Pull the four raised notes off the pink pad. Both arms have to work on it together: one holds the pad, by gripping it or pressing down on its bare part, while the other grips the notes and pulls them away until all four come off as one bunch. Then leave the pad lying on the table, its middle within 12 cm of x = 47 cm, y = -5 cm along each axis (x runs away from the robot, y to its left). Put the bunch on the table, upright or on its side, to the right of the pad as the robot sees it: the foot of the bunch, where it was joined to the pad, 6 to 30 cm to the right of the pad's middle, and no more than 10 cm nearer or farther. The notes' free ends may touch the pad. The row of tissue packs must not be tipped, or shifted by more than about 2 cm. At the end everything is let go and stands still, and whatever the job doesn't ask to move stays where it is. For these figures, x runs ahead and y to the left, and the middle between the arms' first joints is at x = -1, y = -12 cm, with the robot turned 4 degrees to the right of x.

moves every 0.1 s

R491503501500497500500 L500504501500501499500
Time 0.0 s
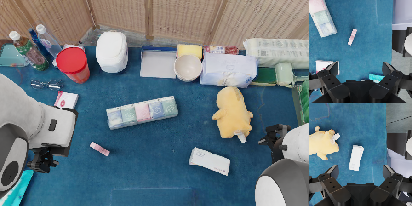C568 R568643269499600500487500401085e554560152 L442647282498600498489498401085e431560166

R482505502501495500500 L499508502499502497500
R468510504502491501500 L499514504499503495500
R457514505502488501500 L499519506498504493500
R452517504502487502500 L500523506498504492500
R450520504502486502500 L502528506497504491492
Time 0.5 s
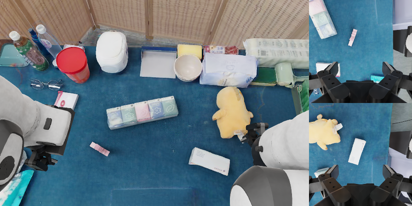C568 R557645271499600502498502400085e556560152 L440649283502600497486497401085e430559169

R450521504502485503500 L503531507497504490492
R450522505502485503500 L504532507497505489493
R464519504501489503500 L505526505498504491500
R464519504500489502500 L504526505497504491500
R461520505500488503500 L505526506498504491500
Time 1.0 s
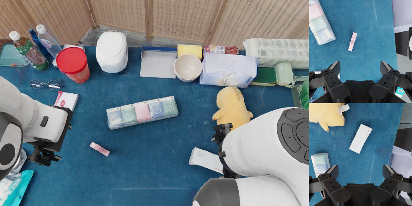C568 R543649273498600505512505401085e558559153 L440657285510599494482496402077e429556175

R454521506501486503500 L504529507498505490500
R463519504500489502500 L504524506498504492500
R462520504500488502500 L503526505497504492492
R460520504500488502500 L504527506497504491492
R454520506501486503500 L504528508498505490493
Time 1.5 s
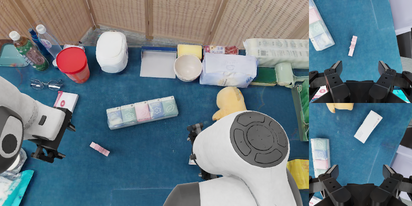C568 R529653275496600508527508404085e559557159 L440665287519598490475495403070e427554184

R463517504500489503500 L503523507498504492500
R461517505500489503500 L502524508498504492500
R458517506500488503500 L502524509498504491500
R452517508500486503500 L502525511498504490500
R460515506499489502500 L501521511498503492500
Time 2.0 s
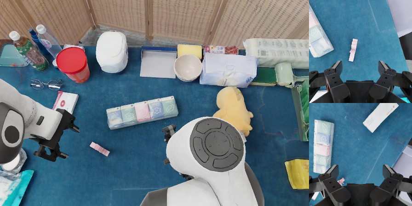C568 R515658277494599510541511409085e559554166 L440673288528595486470495405070e427552194

R458516507499489502500 L500523511497503493492
R456517508499488502500 L501524512497504492492
R451518508500486503500 L501527513498505491493
R460516506499489503500 L500523511498504493500
R458517506499488503500 L499524511498504494500
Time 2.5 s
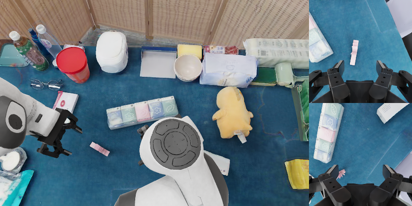C568 R501662279492599511553513416085e556553175 L439680290536592482465496407062e428552205

R457517507500488502500 L500525512498504493500
R451518508500486503500 L500527512498504492500
R460516506499489502500 L500522510498503493500
R459517506499488502500 L499523509497504493493
R457518508500488502500 L500522509497504493493
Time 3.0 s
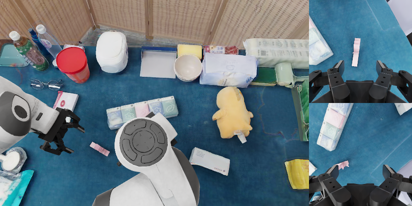C568 R487666280488599511563516424085e552552185 L439687293542588479460497408059e430553217

R452519509501486502500 L501523510497505492493
R461516507500489501500 L500519508497504493500
R461519508501487500500 L500519508497504493500
R460521509502485500500 L500519507497503493500
R456523510502483500500 L500520508497503492500
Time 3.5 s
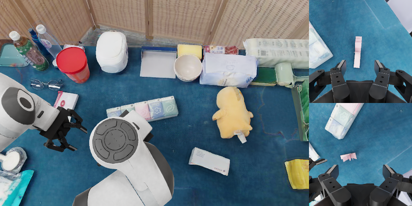C568 R473670282485598511573519435085e548553195 L439693295547585475456498410055e432556228

R457529509501484500500 L499520507497503492495
R461532509501487500500 L497520507497503492495
R468533510501489500500 L497518507497503493495
R477527508500492500500 L498514506498502494500
R484524507500494500494 L499511505498502495500
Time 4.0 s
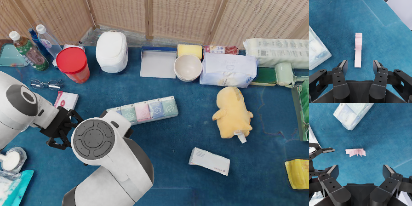C568 R463679284483598510581520445085e542556207 L438699297551581471452498412050e433560238

R489521506500495500494 L501509505498501495500
R491519505501495500495 L502508504499501495500
R493518504501495500500 L502508504499501495500
R494517504501495500500 L501508504499501495500
R494514503501496500500 L502506503499500496500
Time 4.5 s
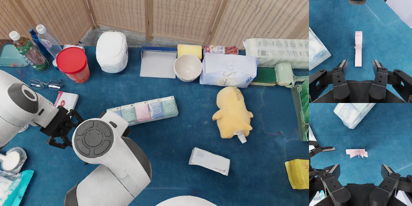C568 R461683285483598510582520447080e540557212 L438701297552579469451499413050e434562242

R494514503501496500500 L502507504499500496500
R494514504501496500500 L502507504499500496500
R494516504501496500500 L502507504499501495500
R495514504500496500500 L502507503499500496500
R496512503500497500500 L502506503499500496500
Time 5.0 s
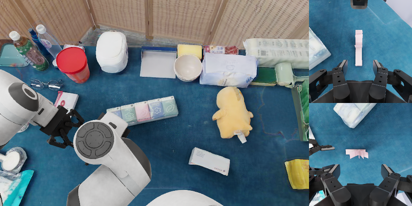C568 R460686285482598510583521449080e539558214 L438702298553578468450499414050e434563244

R496509503500497500500 L503505502499500497500
R497507504 L503503502500500497500
R497506504 L503502502500500497500
R497506504 L503502502500499497500
R497506503 L502502502
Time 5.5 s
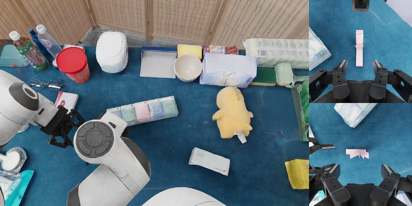C568 R460687286482598510584521450080e539559215 L438703298555577468450500413050e434564245

R498505503 L501503501
R499503502 L501502501
hold
hold
hold
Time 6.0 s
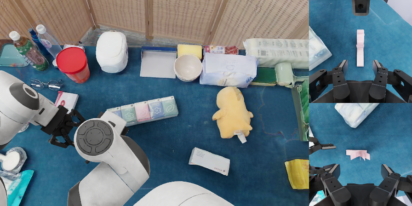C568 R459688287482598510585521451080e538560217 L439704298556577468450500413050e434565246

R501498499
R501499499
R501499498
R501499498
R501499499
R502499499
R502499499
R502499499
R502499499
R502499499
R502499499
R501499499
R501499499
R501499499
R500506500 L502508498
R498514500 L505517497500501500500
R495527502 L507528495500501500492
R491538503 L509538494500502500492
R490537502 L506536494500502501493
R489538503498501501496 L504532494
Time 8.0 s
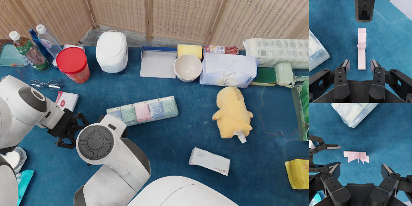C568 R459695286483598511585521452080e536562220 L442710297557576467450500413042e435567250

R488535505 L503524495
R488526507 L501517498
R487523508 L502513498
R487522508 L502511498
R487521508 L502511497
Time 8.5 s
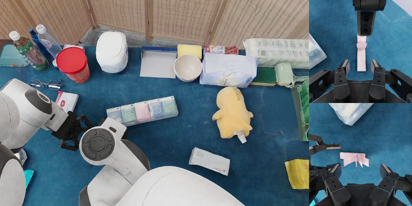C568 R458702287483598511586520453076e533565225 L443713297557575467450500413042e436569252

R489518507 L501511496
R489517507499502501494 L501512495501501502495
R489517507499502501494 L502512495501501502495
R489517507499502501495 L502511495
R489518507 L503511495
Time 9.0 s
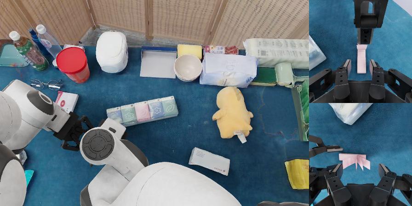C568 R457706287483598510586520452070e531567227 L444713296557575467450500413038e436569252

R489518507 L503511495
R490516506 L502511496
R491513506 L500510496
R491511506 L499510496
R492509506 L499509497
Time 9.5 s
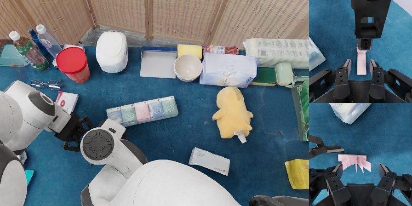C568 R457708287483598510586520452070e530569229 L445714295557576467450500413038e436569252

R492509506 L499509497
R492509505 L500508497
R493509505 L500506498
R494507503 L500504499
R497504502
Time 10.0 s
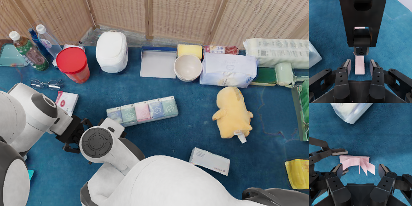C568 R455710288482598510585521451070e529571231 L445716294555577467449500414038e437569253

hold
R500498500
R501497499
R501497499
R502497499
